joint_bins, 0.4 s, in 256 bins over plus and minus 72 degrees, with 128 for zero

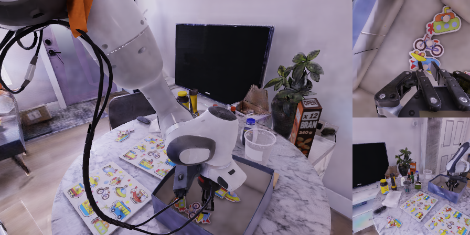R joints -12 36 -9 -120 21 151 17, 505 -200 42, -5 10 -99, 83 55 1, 23. Camera 147 -421 599, 66 58 -48, 64 -77 -6

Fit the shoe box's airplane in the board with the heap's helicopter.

127 129 129 127 129 130 128 66
